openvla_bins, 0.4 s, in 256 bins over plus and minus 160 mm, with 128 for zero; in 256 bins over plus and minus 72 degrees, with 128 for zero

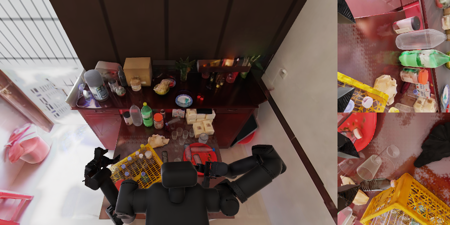R 158 420 1185, -57 18 80, -79 -40 -46, 48. L -414 306 1182, 31 -22 93, 92 31 -24, 103. Camera 1368, 0 -62 -78

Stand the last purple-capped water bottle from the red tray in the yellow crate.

201 153 162 154 151 90 112 128 128 128 128 128 128 255
